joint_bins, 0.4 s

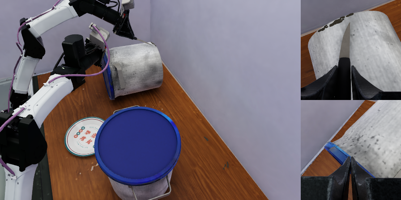R joints 53 132 126 -1 7 22, 428 233 273, 71 70 -14, 62 -70 -35, 0. L joints 3 127 143 -49 22 15, 579 285 286, 80 -34 -50, -40 -92 0, 17. Camera 319 -508 786, 26 60 -75, 92 -40 0

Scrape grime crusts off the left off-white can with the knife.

128 129 128 127 128 128 0 128 129 130 126 127 127 0
